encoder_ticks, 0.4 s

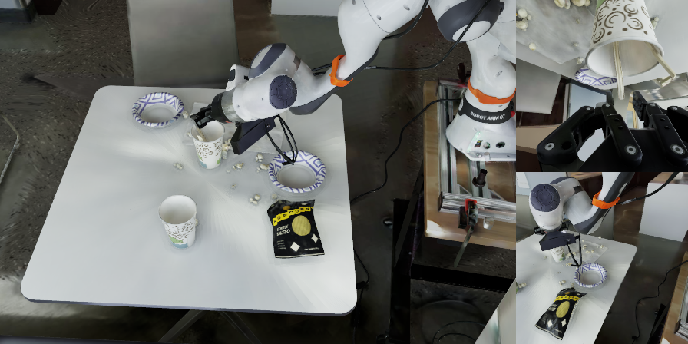R joints 56 40 -40 -106 -57 159 110, 718 200 156, 68 -38 -62, 49 87 1, 31. Camera 351 1224 1105, 14 -66 -73, -98 -20 0
2688,2506,1596,846,1400,3860,3298,31

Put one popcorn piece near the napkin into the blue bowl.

2562,2323,1767,721,1689,3760,3107,37
